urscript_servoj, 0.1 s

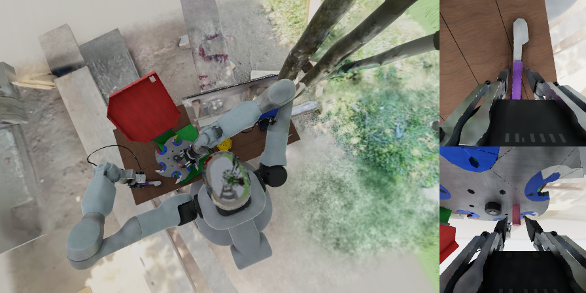R joints -121 -67 99 127 -80 22 5, 216 190 567, -13 70 -71, -98 -18 -1, 36. L joints 61 36 2 -112 -29 -21 61, 210 440 450, -24 -16 -96, -92 34 17, 35. Camera 51 23 1626, 17 -7 -98, -37 -93 0
servoj([-2.1126, -1.1626, 1.7222, 2.2120, -1.3945, 0.3925, 0.0794]) # right
rq_move(157) # right
servoj([1.0703, 0.6280, 0.0329, -1.9514, -0.5058, -0.3645, 1.0587]) # left
rq_move(157) # left

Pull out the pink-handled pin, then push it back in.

servoj([-2.1206, -1.1673, 1.7162, 2.2112, -1.4012, 0.3881, 0.0741]) # right
rq_move(174) # right
servoj([1.0566, 0.6477, 0.0260, -1.9430, -0.5319, -0.3793, 1.0826]) # left
rq_move(155) # left
